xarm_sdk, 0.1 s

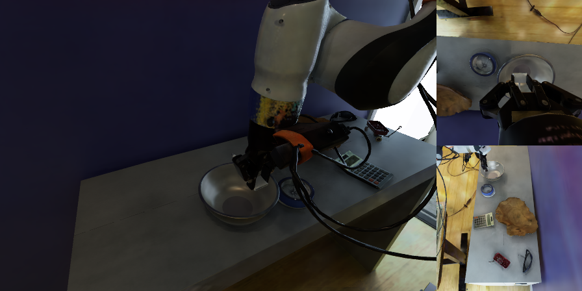R 411 503 113, 12 -3 -99, 3 100 -2, 36. Camera 138 763 436, 74 -43 -53, -51 -86 -2
arm.set_servo_cartesian([410.8, 502.9, 113.3, -178.7, 7.2, 178.7])
arm.set_gripper_position(352)

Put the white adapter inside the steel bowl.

arm.set_servo_cartesian([419.1, 528.6, 76.8, -179.6, 8.5, 178.5])
arm.set_gripper_position(0)
